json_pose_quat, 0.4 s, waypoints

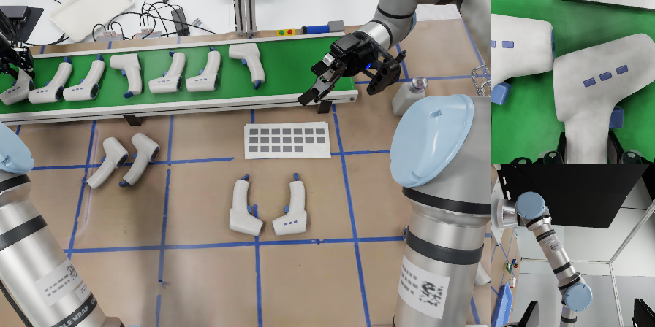R 546 -114 318, -65 75 14, 2 -16 99, 88. L 816 665 97, 0 0 -100, -14 99 0, 40. Camera 178 -13 815, 40 4 -91, -3 -100 -5
{"right": {"position": [0.546, -0.114, 0.318], "rotation": [0.230, 0.256, -0.605, -0.718], "gripper": 0.088}, "left": {"position": [0.816, 0.665, 0.097], "rotation": [0.002, -0.072, 0.997, 0.000], "gripper": 0.040}}

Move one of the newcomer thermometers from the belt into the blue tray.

{"right": {"position": [0.545, -0.114, 0.318], "rotation": [0.233, 0.257, -0.606, -0.716]}, "left": {"position": [0.813, 0.666, 0.147], "rotation": [0.001, -0.071, 0.997, 0.000], "gripper": 0.000}}
